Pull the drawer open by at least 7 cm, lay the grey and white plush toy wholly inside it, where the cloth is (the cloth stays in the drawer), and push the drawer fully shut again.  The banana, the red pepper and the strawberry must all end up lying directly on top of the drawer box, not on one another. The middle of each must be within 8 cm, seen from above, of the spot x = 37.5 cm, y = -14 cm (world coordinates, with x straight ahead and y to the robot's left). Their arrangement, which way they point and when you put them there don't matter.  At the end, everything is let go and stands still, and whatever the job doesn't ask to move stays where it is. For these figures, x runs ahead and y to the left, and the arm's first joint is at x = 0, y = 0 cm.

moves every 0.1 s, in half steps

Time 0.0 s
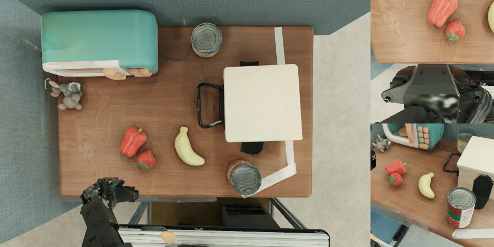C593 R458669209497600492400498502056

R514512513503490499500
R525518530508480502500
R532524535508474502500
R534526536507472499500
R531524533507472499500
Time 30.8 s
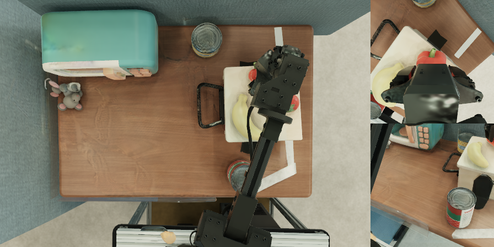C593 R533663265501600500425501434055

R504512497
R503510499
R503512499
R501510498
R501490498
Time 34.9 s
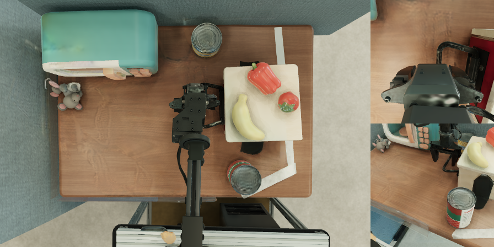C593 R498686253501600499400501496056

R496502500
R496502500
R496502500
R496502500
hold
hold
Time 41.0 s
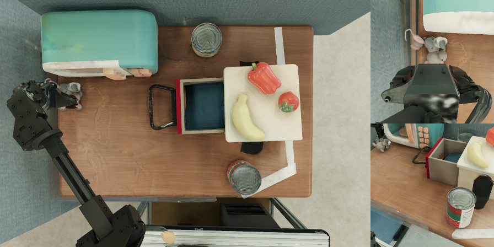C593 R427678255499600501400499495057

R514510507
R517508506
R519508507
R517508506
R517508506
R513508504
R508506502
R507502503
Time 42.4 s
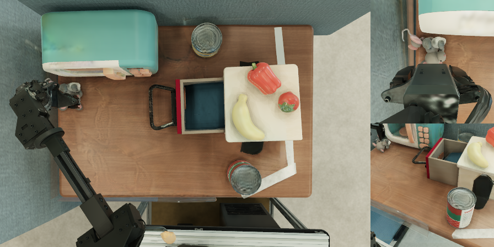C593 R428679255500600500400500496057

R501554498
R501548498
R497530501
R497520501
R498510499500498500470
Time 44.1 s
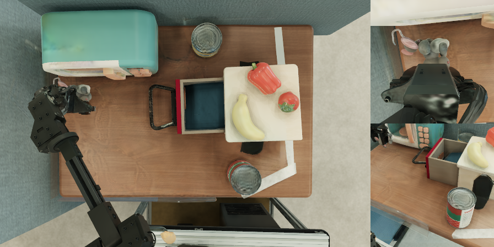C593 R435681252501600498400501508035

hold
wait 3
R500500500
hold
hold
hold
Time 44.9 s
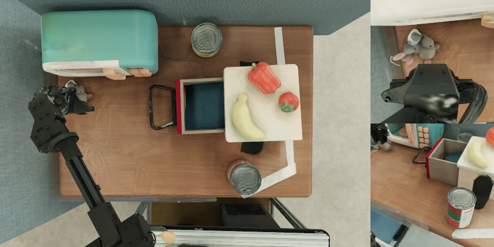C593 R435681252501600498400501508026

R521486493500500500530
R541472484500500500530
R560456478502500501518
R573448478
R578444476
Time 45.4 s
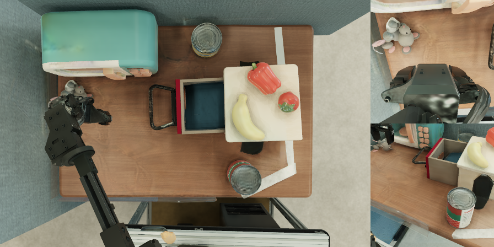C593 R447674246503600496400503508056

R581442475
R576448477
R565458480
R553466483
R532478489
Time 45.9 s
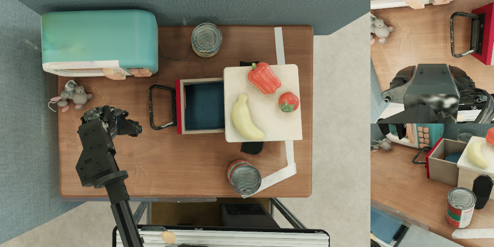C593 R462663242502600498400502509056

R527486491
R528488489
R529486490
R524488492
R520492492
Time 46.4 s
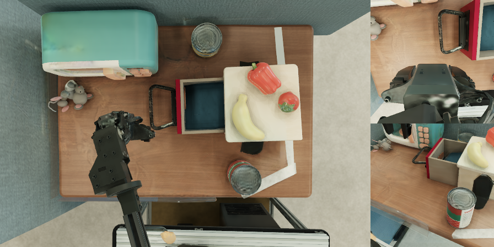C593 R468661240502600498400502508056

R517492493
R516492494
R516492494
R516494494
R511496496
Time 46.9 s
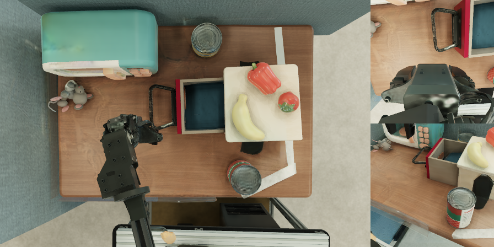C593 R472659239502600498400502509056

R505496498
hold
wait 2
R480512508499490502500
R462522519499478502500
R450530525499468502500
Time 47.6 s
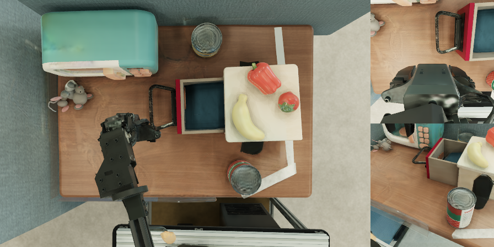C593 R469660240502600499400502500056

R446532525499462502500
R445534527499462502500
R445532527500462500500
R446534525500462500500
R446534525499462502500
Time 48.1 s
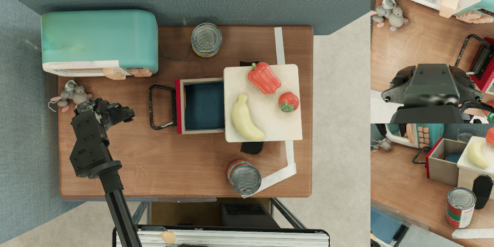C593 R458666246502600499406501466056

R448534526499462502500
R448534526499462502500
R447534523500462500500
R447534523500462500500
R450532520500464500500
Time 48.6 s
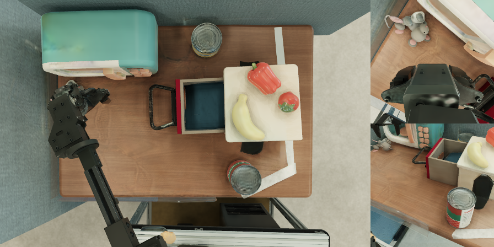C593 R447672252500600501421501439056

R456530517497470501500
R465526512497476501500
R471522510500482500500
R474516508498486499500
R479516507498488499500
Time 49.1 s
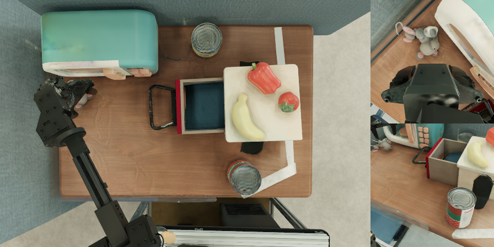C593 R440676256500600501435501424056

R481516507500490500500
R482514505500490500500
R482512505498490499500
R484512506498492499500
R487512505500492500500
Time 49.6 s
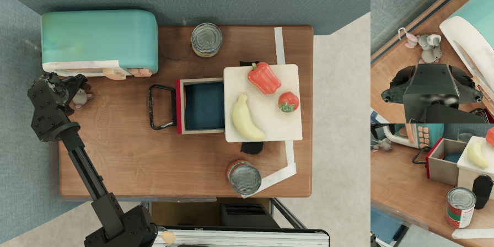C593 R437678258500600501440501420056

R491510500
R494506499
R494506499
R494506499
R496506500
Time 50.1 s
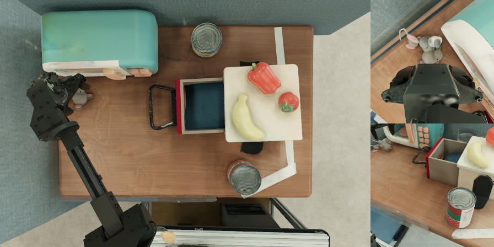C593 R436678258500600501441501419056

R496504498
R498502499
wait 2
R498526499
R497552496
R499558493
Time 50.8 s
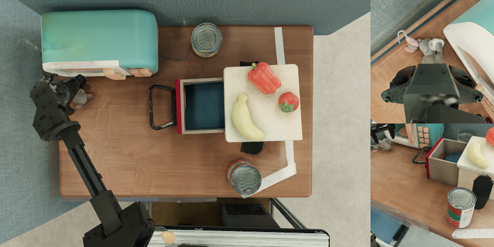C593 R435684258500600501442501419056

R501550494
R499534497
R499524497
R500514496498500499471
R501506498498500499471
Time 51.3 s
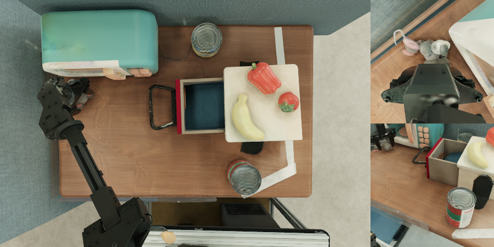C593 R435690257501600500442500419044

R501502498498500499482
R501502498500500500485
R501502498500500500485
R501502498498500499485
R502484496
R502468492
R511458487502512501490
R522460482500524500490
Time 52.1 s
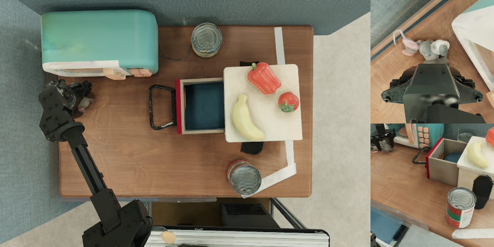C593 R437689255502600497439499421042

R526450484502530501490
R528448487504530502490
R519466493502518501490
R511482501502508501490
R505492504
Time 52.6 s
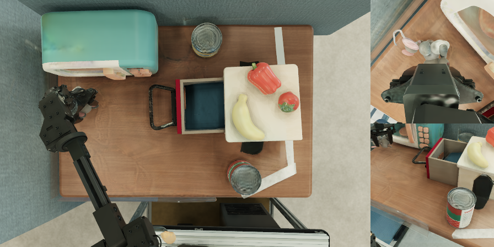C593 R440682252502600498429500430042

R501492503
R502492501
R503492504
R502494501
R502496501
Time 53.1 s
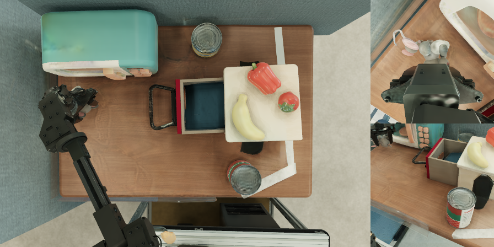C593 R440681252502600498428500431042

hold
hold
hold
R515488496500516500490
R529476492500532500490
R536470491500538500490
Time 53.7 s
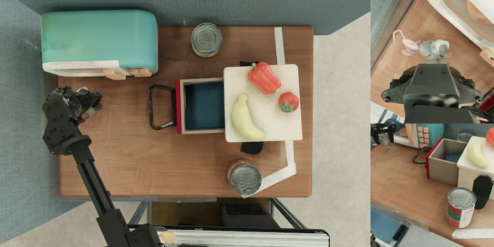C593 R443679251502600497418500443042

R535474488502538501490
R535478488502536501490
R534478490502538501490
R535478492502538501490
R537480491500538500490
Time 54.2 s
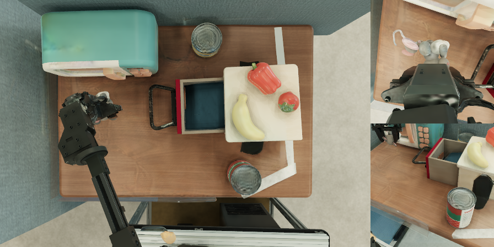C593 R452673247501600496403500475042

R537480493502538501490
R538482494502538501490
R538482494502538501490
R540484495500538500490
R541484498503538499490
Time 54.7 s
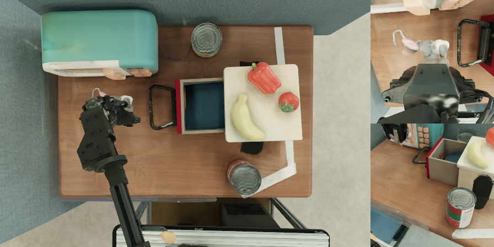C593 R460670246500600496400500506042

R542486496501538498490
R542486496500538500490
R543488499500538500490
R543490499501538498490
R543490499501538498490
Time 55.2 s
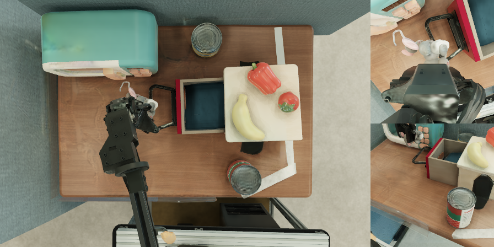C593 R470667245500600497409501541042

R542490500501538498490
R544492501500538500490
R544496501500538500490
R547498500500538500490
R546500502500538500490
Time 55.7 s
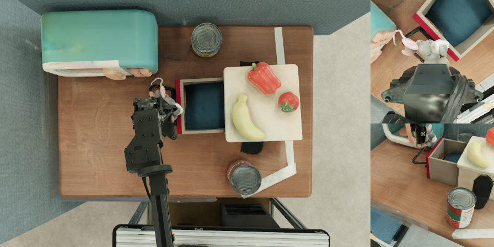C593 R481665246499600497431501572042

R545500504501540498490
R545506504501540498490
R544510506500538500490
R541514507498538499490
R540520508498538499490
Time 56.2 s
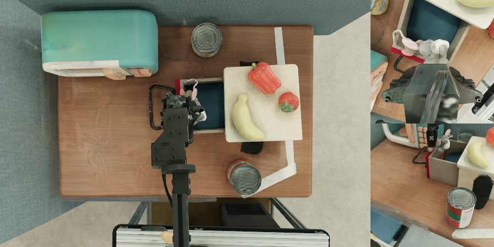C593 R490666246499600497458502591042

R538528509501538498490
R534534508501538498490
R525544503496538498490
R518550504496536500490
R511546501497522501490
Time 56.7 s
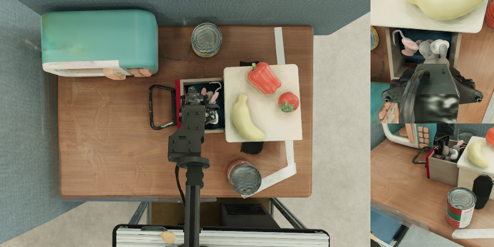C593 R497673249499600500493500600041

R505540498498508499490
R503530499
R500522500
R500514500498500499514
R500510500498500499509
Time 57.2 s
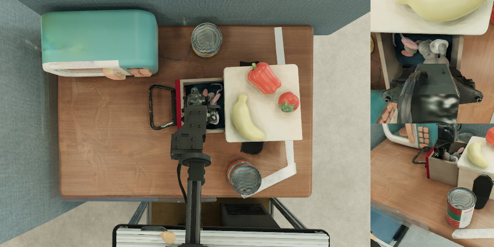C593 R498677249499600501496499600047

R500508500498500499505
R499508497
R499508497
R501506498
R500490500
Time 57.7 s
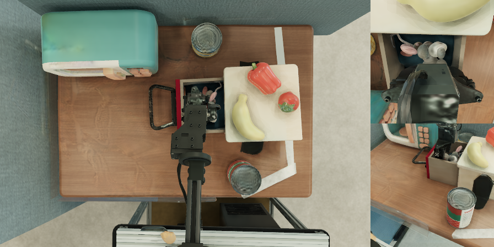C593 R498677249499600501496499600049

R498472499
R498448499
R497432501
R497454501
R500474504
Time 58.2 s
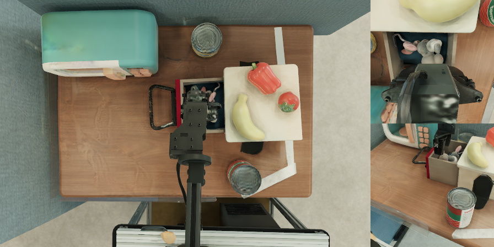C593 R498671248499600496497504600049

R501490503
R499490502
R499490502
R501490503
R499492502
R499494502
R499496502
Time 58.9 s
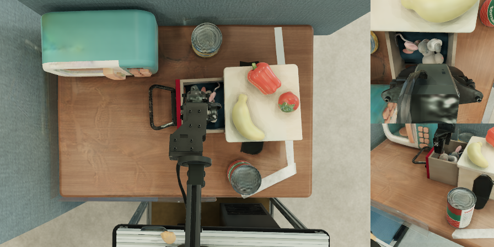C593 R498669248499600497497503600049

hold
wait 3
R471494504
R443484508
R453488506
R448506506
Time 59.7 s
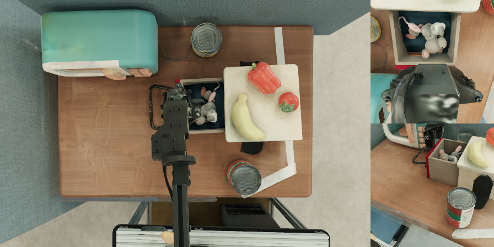C593 R490667250499600498497502600049

R438516508
R426520511
R446516507
R454532504
R448546506
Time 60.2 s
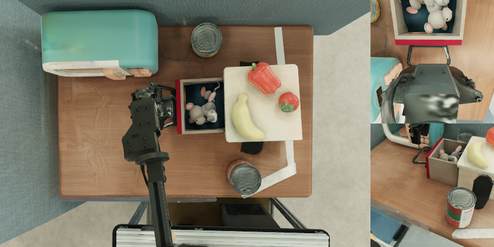C593 R478669251499600499498501600049

R446552507498500499500
R454542502
R472542502
R483544503
R487546500
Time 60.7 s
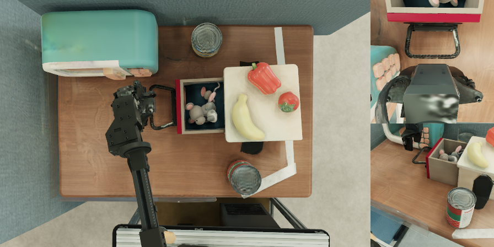C593 R470677252499600500497500600049

R487538498
R491534496
R494530495
R495528497
R495526497
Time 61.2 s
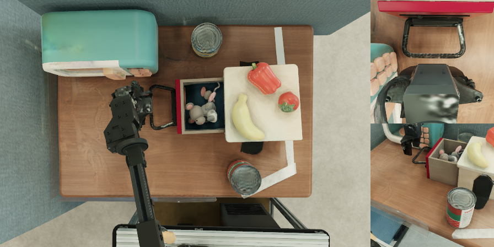C593 R468682253499600500497500600049

R494526495
R494526495
R495522496
R497516496
R499512497
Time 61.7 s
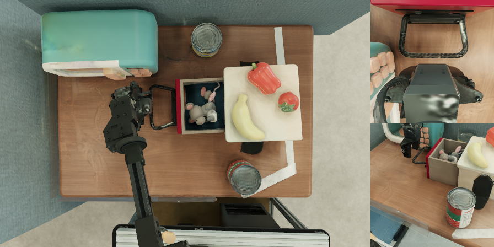C593 R467685253500600500497500600049

R499512497
R499512497
R499512497
R499508497
R499504497
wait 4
R528496502498502499500
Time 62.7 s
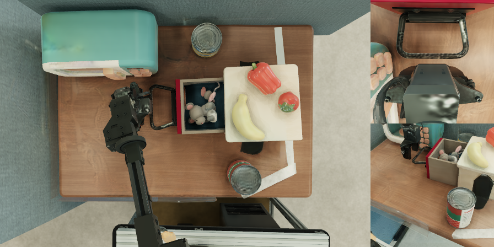C593 R467686252500600499497501600049

R554492504
R573492504
R582494504
R567496504
R567494504
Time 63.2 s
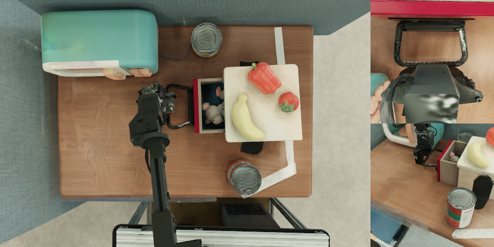C593 R480688252500600496497504600049

R565492503
R563492504
R545492504
R537492502
R537492502
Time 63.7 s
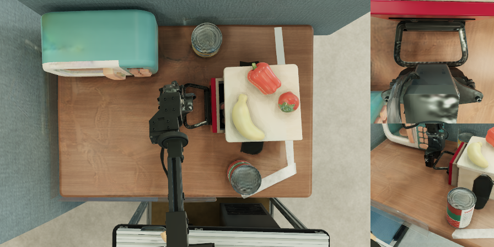C593 R488688252500600495497505600049

R539492503
R536492504
R530492503
R528492502
R527492504
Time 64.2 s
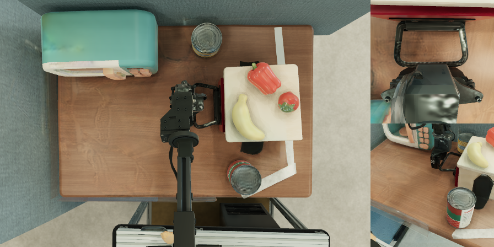C593 R493688252500600495498505600049

R527492504
R525492503
R519492502
R514494502
R510494503
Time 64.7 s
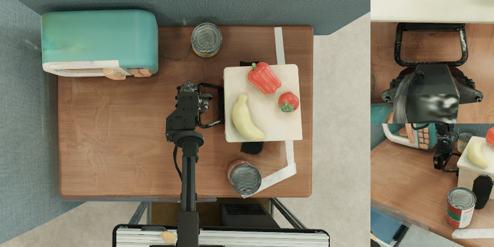C593 R495688252500600495498505600049

R510494503
R513494502
R513494502
R510494503
R505494503
R505494503
R504496500
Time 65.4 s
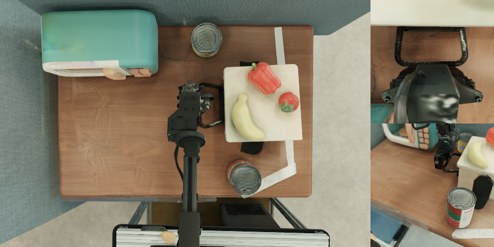C593 R496688253500600496498504600049

R504498500
R504498502
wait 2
R480494499
R457488497
R444456497
R434424499
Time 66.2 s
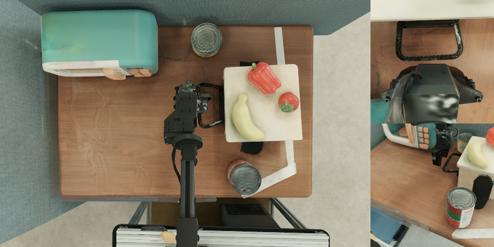C593 R493682252500600496502504600049

R437400503502492501500
R450392502504492502500
R466436501502494501500
R474480499
R478502496
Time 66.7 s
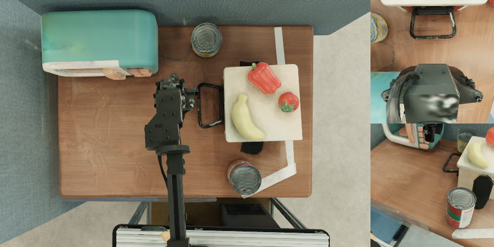C593 R489666254500600498500502600049

R478504496
R478504496
R478504496
R484504497
R492502498
R496500500
